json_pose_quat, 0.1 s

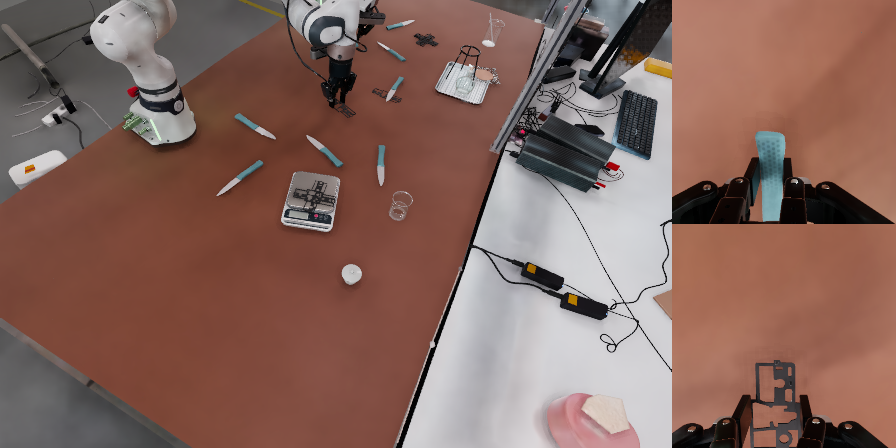R 411 -146 64, 1 0 -100, 41 91 1, 44. L 262 306 52, -20 6 -98, -72 -68 10, 23. Camera 866 -1163 848, -21 55 -81, 88 46 8
{"right": {"position": [0.411, -0.146, 0.064], "rotation": [0.003, 0.209, 0.978, 0.002], "gripper": 0.044}, "left": {"position": [0.262, 0.306, 0.052], "rotation": [0.012, 0.911, -0.399, -0.104], "gripper": 0.023}}

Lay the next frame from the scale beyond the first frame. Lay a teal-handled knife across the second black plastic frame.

{"right": {"position": [0.407, -0.095, 0.066], "rotation": [-0.003, 0.153, 0.988, -0.002], "gripper": 0.004}, "left": {"position": [0.274, 0.292, 0.052], "rotation": [0.034, 0.953, -0.282, -0.110], "gripper": 0.000}}
